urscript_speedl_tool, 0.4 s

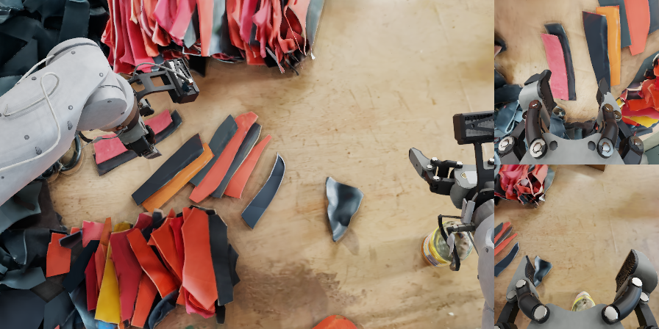R 297 821 260, -10 57 81, 99 2 12, 121. L -169 949 316, 15 99 5, 46 -3 -89, 61. Camera 1025, 0 96 27, 100 0 0

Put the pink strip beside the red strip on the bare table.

speedl(in_tool([0.000, 0.000, 0.000, 0.00, 0.00, 0.00]), a=5) # right
rq_move(0) # right
speedl(in_tool([-0.017, -0.058, 0.009, -0.03, 0.02, -0.01]), a=5) # left
rq_move(124) # left
